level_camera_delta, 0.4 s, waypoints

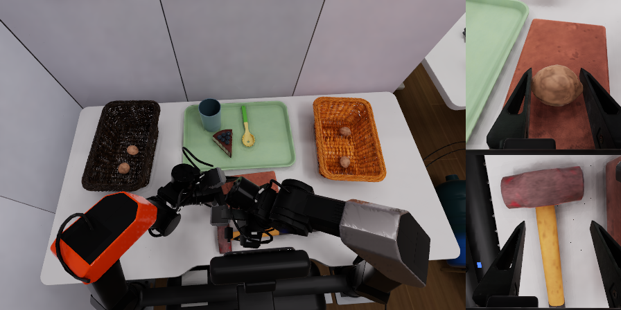R 14 681 104, -45 89 -4, 1 5 100, 53. L 14 692 221, 91 29 28, 29 0 -96, 40. Camera 766, 0 91 42, 100 0 0

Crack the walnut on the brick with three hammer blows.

R497515492504490497501 L498511500500500501460
